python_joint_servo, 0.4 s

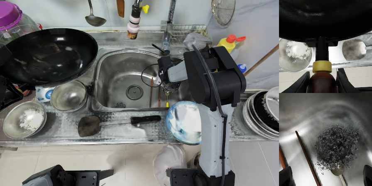R joints 11 136 73 -4 16 36, 468 -187 90, 42 -21 -88, -47 -88 -2, 85. L joints 21 67 86 -88 5 26, 207 293 465, 36 4 -93, -9 -99 -7, 32. Camera 54 -16 754, 47 -1 -88, -2 -100 0
right.servo_j([0.193, 2.379, 1.281, -0.074, 0.287, 0.624])
right.gripper.move(0.085)
left.servo_j([0.363, 1.178, 1.495, -1.534, 0.092, 0.450])
left.gripper.move(0.032)

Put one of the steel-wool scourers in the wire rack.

right.servo_j([0.167, 2.463, 1.314, -0.052, 0.290, 0.624])
right.gripper.move(0.084)
left.servo_j([0.367, 1.187, 1.501, -1.565, 0.093, 0.429])
left.gripper.move(0.000)
